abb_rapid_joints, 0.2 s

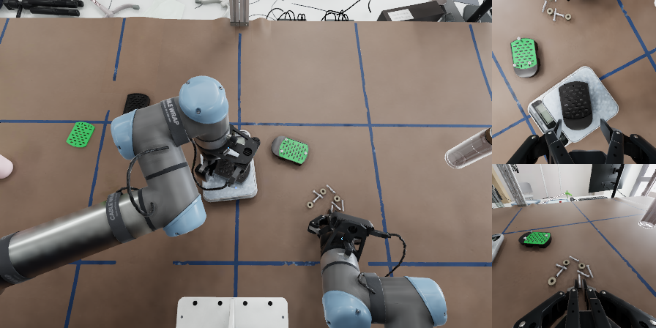R joints 2 -80 109 -90 47 110, 323 -258 15, 68 -19 -71, -26 -97 1, 13. L joints -30 -139 -84 -90 -109 50, 451 43 69, 0 0 -100, -88 47 0, 78. Camera 192 -21 786, 33 -1 -94, 0 -100 1
T_ROB_R: MoveAbsJ [1.7,-79.8,108.9,-89.8,46.9,110.4], vmax, fine, tool0;
T_ROB_R: g_MoveTo 12.5;
T_ROB_L: MoveAbsJ [-30.4,-139.0,-83.5,-90.4,-109.4,49.9], vmax, fine, tool0;
T_ROB_L: g_MoveTo 78.0;

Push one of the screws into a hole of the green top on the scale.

T_ROB_R: g_MoveTo 13.1;
T_ROB_L: MoveAbsJ [-35.4,-129.0,-88.7,-94.0,-112.9,72.5], vmax, fine, tool0;
T_ROB_L: g_MoveTo 78.1;
